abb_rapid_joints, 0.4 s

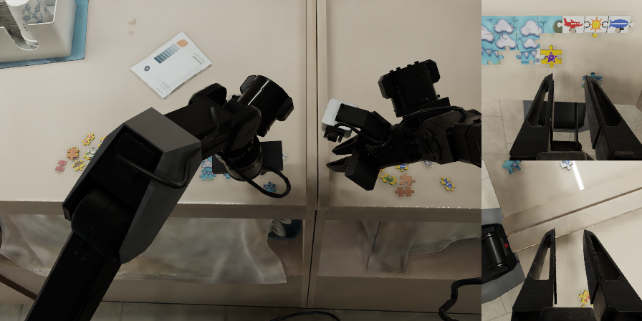R joints 23 140 -82 7 29 -43, 421 -62 57, 20 61 -77, 95 -31 0, 20. L joints -34 149 -109 42 4 -39, 403 72 40, 20 0 -98, 8 -100 2, 23. Camera 18 -7 862, 44 11 -89, 7 -99 -8
T_ROB_R: MoveAbsJ [22.6,140.2,-81.7,6.8,29.0,-43.1], vmax, fine, tool0;
T_ROB_R: g_MoveTo 20.3;
T_ROB_L: MoveAbsJ [-34.3,149.2,-109.4,41.6,3.8,-38.8], vmax, fine, tool0;
T_ROB_L: g_MoveTo 23.5;

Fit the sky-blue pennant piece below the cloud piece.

T_ROB_R: MoveAbsJ [22.4,140.1,-81.1,6.4,29.2,-43.0], vmax, fine, tool0;
T_ROB_R: g_MoveTo 19.8;
T_ROB_L: MoveAbsJ [-37.7,152.1,-112.1,42.3,4.9,-42.1], vmax, fine, tool0;
T_ROB_L: g_MoveTo 22.6;
